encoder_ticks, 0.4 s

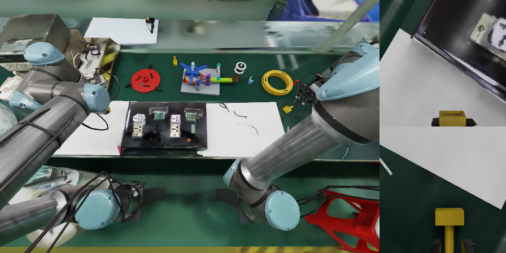R joints 46 -65 96 -112 -88 15, 507 -600 68, -9 14 -99, 86 51 0, 24. L joints 85 -99 123 -113 -90 -125, 401 401 162, 0 0 -100, -87 -50 1, 26. Camera 76 1 753, 38 0 -93, 1 -100 0
2571,1306,3144,776,1051,2217,24,3010,919,3444,761,1023,623,26

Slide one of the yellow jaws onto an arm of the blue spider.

2571,1306,3144,776,1051,2217,24,2951,977,3391,756,1022,468,0
